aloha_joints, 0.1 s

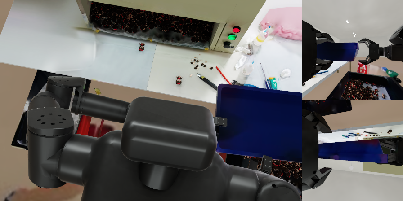R joints 77 -21 -3 -125 65 15 -49, 140 -337 163, 99 -14 0, 0 0 100, 107. L joints -40 31 -98 -106 -56 6 15, 215 -192 166, 13 -99 0, 0 0 -100, 55. Camera -11 9 1100, 27 5 -96, 19 -98 0
[-0.693, 0.533, -1.718, -1.854, -0.981, 0.101, 0.269, 0.51, 1.338, -0.368, -0.050, -2.179, 1.129, 0.256, -0.850, 1.00]

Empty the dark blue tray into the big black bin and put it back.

[-0.694, 0.589, -1.721, -1.888, -0.987, 0.091, 0.286, 0.13, 1.370, -0.361, -0.043, -2.170, 1.133, 0.251, -0.891, 1.00]
